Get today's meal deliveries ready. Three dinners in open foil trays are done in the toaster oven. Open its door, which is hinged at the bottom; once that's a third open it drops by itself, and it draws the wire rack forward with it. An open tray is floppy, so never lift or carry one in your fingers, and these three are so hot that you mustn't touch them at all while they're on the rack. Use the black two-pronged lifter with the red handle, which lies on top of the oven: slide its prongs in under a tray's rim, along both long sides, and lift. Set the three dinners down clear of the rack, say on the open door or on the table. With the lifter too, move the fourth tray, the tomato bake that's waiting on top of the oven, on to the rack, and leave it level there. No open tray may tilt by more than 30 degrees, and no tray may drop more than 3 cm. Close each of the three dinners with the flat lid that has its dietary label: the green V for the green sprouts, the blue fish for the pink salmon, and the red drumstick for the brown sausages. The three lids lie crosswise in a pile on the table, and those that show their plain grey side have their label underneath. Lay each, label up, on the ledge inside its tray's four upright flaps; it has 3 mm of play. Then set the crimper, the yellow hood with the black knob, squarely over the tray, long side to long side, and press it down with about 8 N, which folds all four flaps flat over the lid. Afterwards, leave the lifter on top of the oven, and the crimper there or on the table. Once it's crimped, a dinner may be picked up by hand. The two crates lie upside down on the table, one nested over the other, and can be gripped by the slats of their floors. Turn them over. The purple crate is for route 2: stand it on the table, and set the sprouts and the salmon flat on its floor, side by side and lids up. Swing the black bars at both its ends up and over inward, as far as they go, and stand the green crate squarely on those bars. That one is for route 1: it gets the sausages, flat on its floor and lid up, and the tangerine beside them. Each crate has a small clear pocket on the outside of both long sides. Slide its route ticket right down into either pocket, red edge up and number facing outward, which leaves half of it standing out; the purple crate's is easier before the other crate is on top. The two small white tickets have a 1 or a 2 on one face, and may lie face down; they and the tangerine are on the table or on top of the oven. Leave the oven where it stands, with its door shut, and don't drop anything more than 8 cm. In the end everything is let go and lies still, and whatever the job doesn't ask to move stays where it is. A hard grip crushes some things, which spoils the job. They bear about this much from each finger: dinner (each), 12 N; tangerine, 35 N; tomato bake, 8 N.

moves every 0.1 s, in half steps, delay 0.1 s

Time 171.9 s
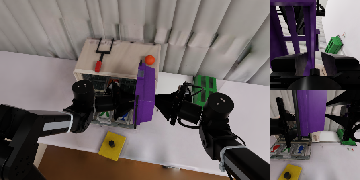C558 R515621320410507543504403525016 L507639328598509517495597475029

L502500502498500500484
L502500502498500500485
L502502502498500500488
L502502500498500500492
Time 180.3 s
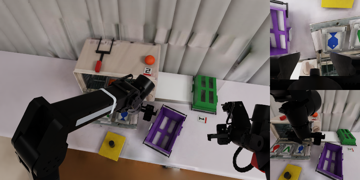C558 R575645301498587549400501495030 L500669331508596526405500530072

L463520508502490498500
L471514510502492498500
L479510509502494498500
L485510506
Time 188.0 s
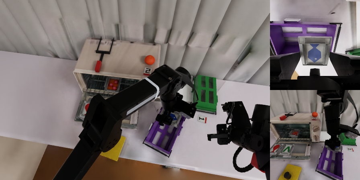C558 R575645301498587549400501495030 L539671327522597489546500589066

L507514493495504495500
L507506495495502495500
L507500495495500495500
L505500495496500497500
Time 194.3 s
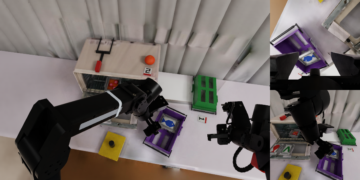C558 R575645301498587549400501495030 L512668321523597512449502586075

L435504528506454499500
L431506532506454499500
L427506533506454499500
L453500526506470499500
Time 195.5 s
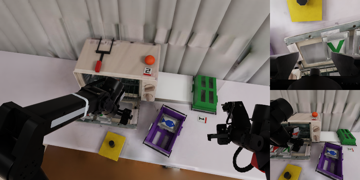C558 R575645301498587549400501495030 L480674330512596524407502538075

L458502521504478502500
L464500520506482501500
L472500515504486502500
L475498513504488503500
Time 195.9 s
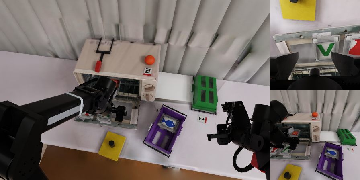C558 R575645301498587549400501495030 L474676332510596525404503527075

L477496513504488503500
L478498515504490503500
L477498513504490503500
L479500513504490503500
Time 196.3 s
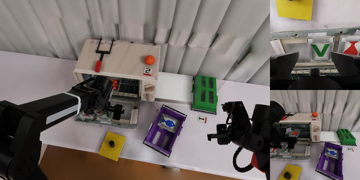C558 R575645301498587549400501495030 L471676333508596526402502521075

L481498512504490503500
L485498510504494502500
L489496509504496502500
L493494507
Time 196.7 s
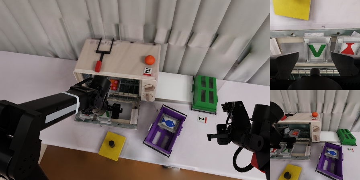C558 R575645301498587549400501495030 L468677334507596526402502517075

L495494507
L495494509
L495494509
L497494506
L497496504
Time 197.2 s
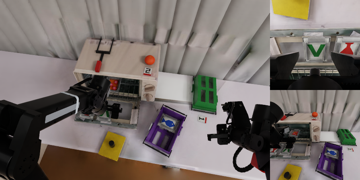C558 R575645301498587549400501495030 L468676334506596527401502517075

L498498504
hold
hold
hold
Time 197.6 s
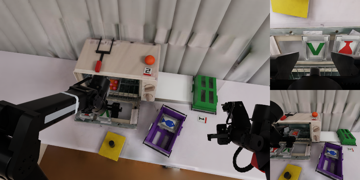C558 R575645301498587549400501495030 L468676335506596528401501516075

hold
L500510502
L500518504
L502520502
L502514500500502502500
L502512502
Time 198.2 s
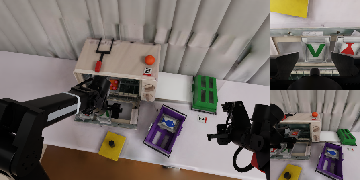C558 R575645301498587549400501495030 L468678335506596528401501516075

L502514504
L502518502
L502516502
L500510502
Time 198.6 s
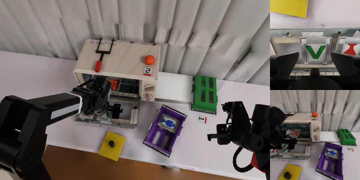C558 R575645301498587549400501495030 L468681336505596528401501516075

L500504500
hold
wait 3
L500502498498502500492
L500502498498500500492
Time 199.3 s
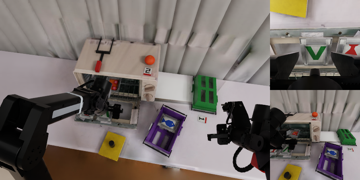C558 R575645301498587549400501495030 L468682336505596528401500517073

L500500498498500500491
L502500498500500500495
hold
hold
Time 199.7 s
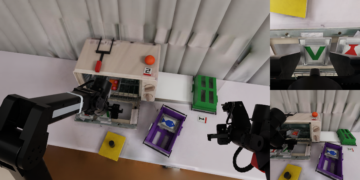C558 R575645301498587549400501495030 L468682336505596528401500517066

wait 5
L500478500
L502454500
L517444492498516500507
L533448486500530500500
L544468479500540500500
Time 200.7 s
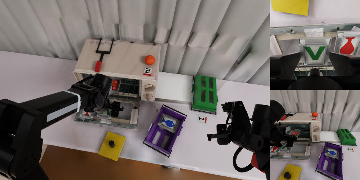C558 R575645301498587549400501495030 L470674336506596528402500522066

L548484480500544500500
L548492482500546500500
L550492484502546500500
L550494482502546500500
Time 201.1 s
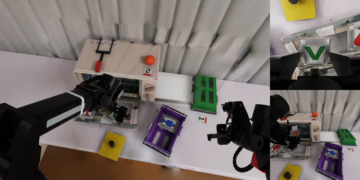C558 R575645301498587549400501495030 L479672331513596524412500547066

L550494482500546500500
L550494482500546500500
L550494482502546500500
L552494480502546498500
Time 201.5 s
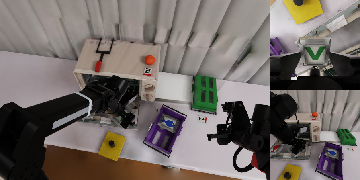C558 R575645301498587549400501495030 L489671328519596519429500570066

L552494482500546498500
L552494482500548498500
L552494478500548500500
L552494478500546500500
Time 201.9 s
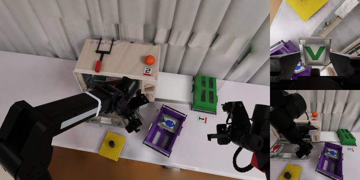C558 R575645301498587549400501495030 L498670324524596513452500588066

L552494478500546498500
L550494478500546498500
L549494476500548498500
L551494476498548498500
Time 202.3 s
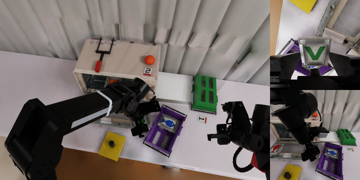C558 R575645301498587549400501495030 L508670320526596506478500598066

L551494476498546498500
L549494474498546498500
L549494472498548500500
L549494472498548500500
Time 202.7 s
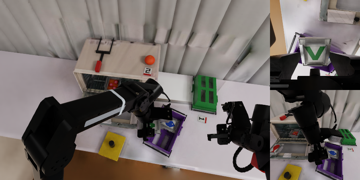C558 R575645301498587549400501495030 L518669316527596498507500600066

L549494472498548498500
L545496474498544498500
L538498477496538498500
L530498480496530498500
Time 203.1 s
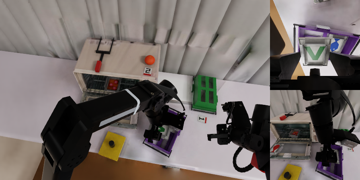C558 R575645301498587549400501495030 L527668312525596491535499594066

L516508486496520498500
L509514491496512498500
L505516493498506498500
L507514495
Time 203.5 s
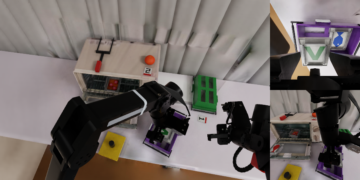C558 R575645301498587549400501495030 L530670310523597488545501589066

L510512497498504498500
L508514497498506498500
L505514495498506498500
L506506497
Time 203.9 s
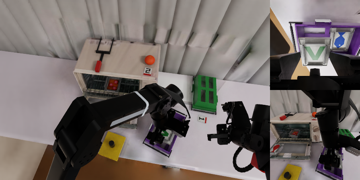C558 R575645301498587549400501495030 L530673310523597488546501589066

L506502497
L504500498
L504500498
L504500498
L504498498
L504498498
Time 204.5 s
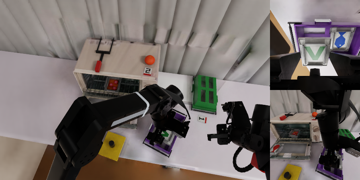C558 R575645301498587549400501495030 L531674310523597487547500588066

hold
hold
hold
hold
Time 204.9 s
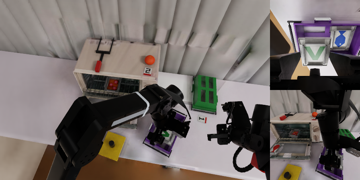C558 R575645301498587549400501495030 L531673310524596487548501588066

L498520502
L498540504
L497548506
L499540506
L501530508
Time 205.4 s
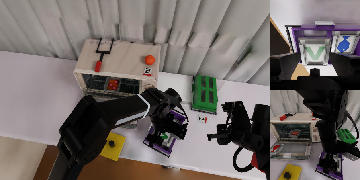C558 R575645301498587549400501495030 L530681310523596486548502588066

L503526506
L500518504
L500514502
L500514504
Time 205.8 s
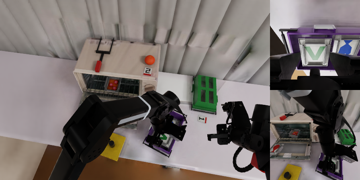C558 R575645301498587549400501495030 L531685310523596486548501588066

L500516504
L498518502
L498516502
L498512502
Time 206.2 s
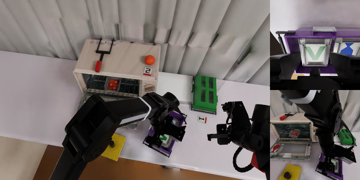C558 R575645301498587549400501495030 L531687310523596486548501588066

L500504502
hold
hold
hold
L500502500500498500514
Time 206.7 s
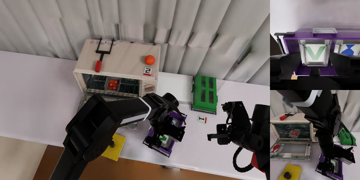C558 R575645301498587549400501495030 L531688310523596486548501588066

hold
L500500500500498500496
L498502498500500500490
L498500500500500500495
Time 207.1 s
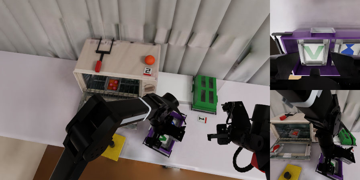C558 R575645301498587549400501495030 L531689311524596487548500588071

hold
hold
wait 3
R493508509500494498482 L500482500
R486514518500486498482 L500466500
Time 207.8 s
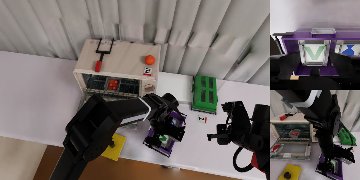C558 R575646301498587549400501495026 L531688311524596487548500588069

R478524531500474498490 L500442500
R473530540500466498500 L498430498
R479518531500474500500 L498452496
R476518533502472500500 L477470475496500497500
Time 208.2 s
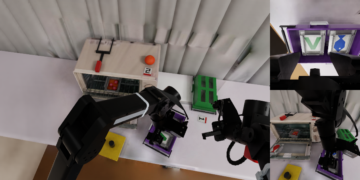C558 R572651306492588546402501480013 L531677312526596488548498588069

R471524542500466498500 L456478455491500489500
R476520531500474500500 L470480469493500489500
R477516529502474500500 L475496473494500485500
R474522535502470498500 L461512456492502483500
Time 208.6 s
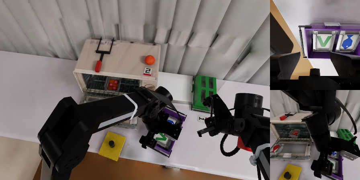C558 R568655312485589544407501464013 L525673305530594483547501588069

R476524533500472500500 L463510460492502483500
R472526536500470500500 L486520482496502486492
R467530542500464500500 L499532494499504492492
R461536547500458500500 L500526498500502496484
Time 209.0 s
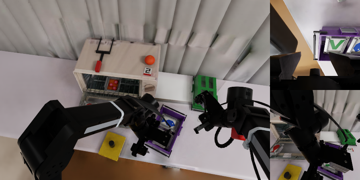C558 R565660318478589540415502448013 L518676299537590479547502588064

R459536547498456500500 L500512498500502498484
R461536547498456498500 L504502500502502498484
R461536541498458498500 L502502500502502498484
R474524519498472500500 L502502498500502500484
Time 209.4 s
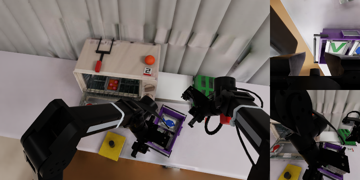C558 R559667329470590532431503427013 L518679299538590479547501588041

R478522515496476502500 L502500498500502500484
R478524521496476502500 L500500498500502500484
R474526519496476502500 L500502498500502500486
R479520509496482502500 L500502498500500500492
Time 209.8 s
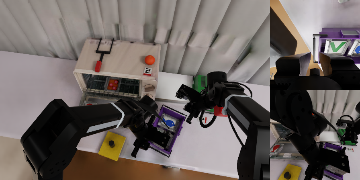C558 R556671334466590527443503418013 L519678299538590479548500588017

R486518502496488502500
R492522497496494502500
R492522497
R492520497498496502500
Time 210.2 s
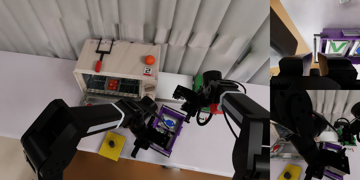C558 R554674336465590524449502414013 L518679299538590479548501588012

R491522495
R493522495
R493520495
R493514495
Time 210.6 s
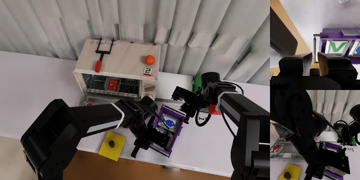C558 R554677336464590524450503414013 L518679299538590479548501588012

R493510495
R493508493
R493508493
R493506493
R493506493
R495506495
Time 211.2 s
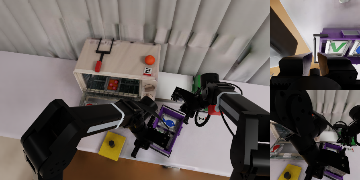C558 R553678336464590523450503414013 L518679299538590479548501588012

R498504496
hold
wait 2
R500510498498498500500 L500508500
R500518498 L500516498
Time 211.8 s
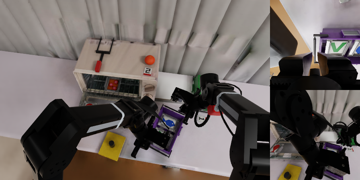C558 R553679336463590522450501413013 L518679299538590479548500588012

R500514500 L500516498
R500510502 L500516500
R500512504502498500500 L500514502
R500514502 L500516500
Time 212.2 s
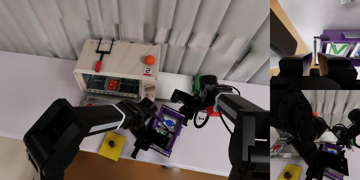C558 R553682335463591521451500413013 L519681299538590479548500588012

R500514502 L498516500
R500514504 L498516500
R500512502 L500514502
R500506500 L500508502
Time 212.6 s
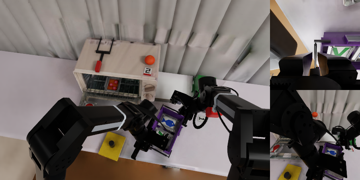C558 R553684336463590521452501413013 L518684298538590479548500588012

L498504502
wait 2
R500504498500500500495 L498502502500498500495
R500502498500500500495 L500502502500498500495
R500500500500500500495 L500502502500500500495
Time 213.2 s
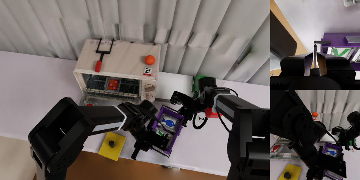C558 R553685335463590521452501413008 L519685299538590479548500588007

R500498502500500500495 L498502500498500500495
R500498500500500500495 L498500500500500500495
R500498500500500500495 L498500500500500500495
R500498500500500500508 L500502500500500500508
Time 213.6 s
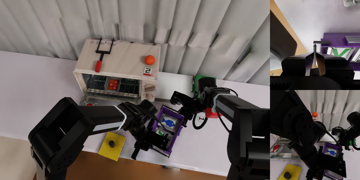C558 R553685335463590521452501413006 L519685299539590479548501588006

L498500500
L498500500
hold
hold
